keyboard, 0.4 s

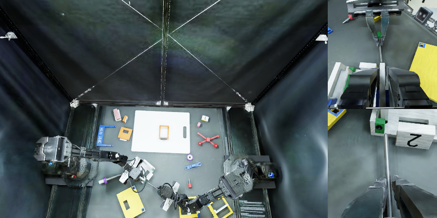R -7 1225 75, -76 49 43, 50 1 87, 5. L -92 1185 124, 60 68 -41, -57 1 -82, 9. Camera 1254, 2 91 42, 100 -3 0

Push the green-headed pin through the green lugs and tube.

R> x5 L> a6 f6 w2 k1 l1 x9
